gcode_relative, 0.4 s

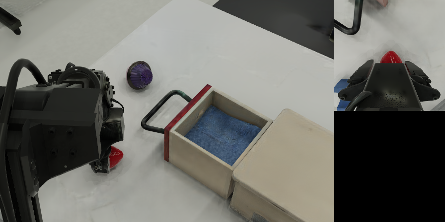R 245 191 34, -1 -1 -100, -79 -62 1, 51. Camera 19 -123 619, 48 39 -79, 63 -77 0

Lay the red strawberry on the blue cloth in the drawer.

G91 G1 X0.0 Y0.2 Z-10.1 A0.0 B0.0 C0.0 S51.0
